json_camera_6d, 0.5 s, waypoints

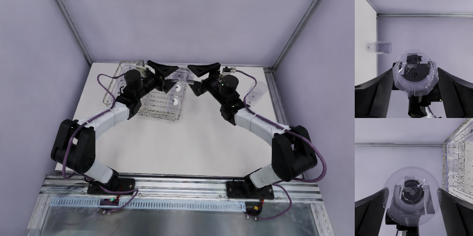R 56 -183 786, -56 -71 42, -1 52 86, 82. L -12 -182 784, 69 -61 38, 1 -52 -86, 68. Camera 889, 1 -50 -87
{"right": {"position": [0.056, -0.183, 0.786], "rotation": [0.828, -0.477, 0.293, -0.005, 0.516, 0.857], "gripper": 0.082}, "left": {"position": [-0.012, -0.182, 0.784], "rotation": [-0.719, -0.598, 0.355, 0.009, -0.518, -0.855], "gripper": 0.068}}

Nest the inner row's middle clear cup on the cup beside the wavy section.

{"right": {"position": [0.058, -0.183, 0.786], "rotation": [0.828, -0.477, 0.293, -0.005, 0.516, 0.857], "gripper": 0.068}, "left": {"position": [-0.015, -0.182, 0.784], "rotation": [-0.719, -0.597, 0.355, 0.008, -0.518, -0.855], "gripper": 0.082}}
